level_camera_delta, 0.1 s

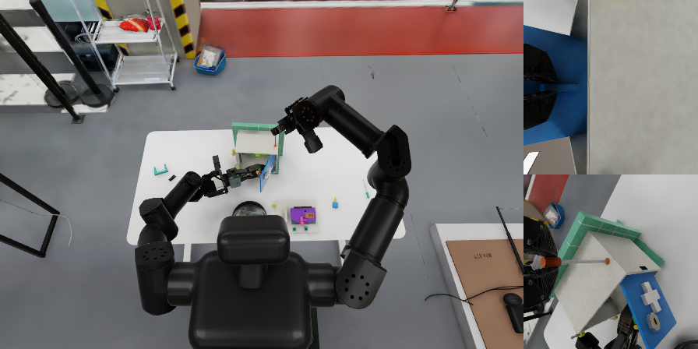R 50 946 727, -33 85 41, -78 0 -63, 12. L 2 1137 664, 94 0 33, 0 -100 1, 8. Camera 1256, -1 87 49, 100 1 0

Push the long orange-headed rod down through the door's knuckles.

R501510499499500500494 L500500500500500500492
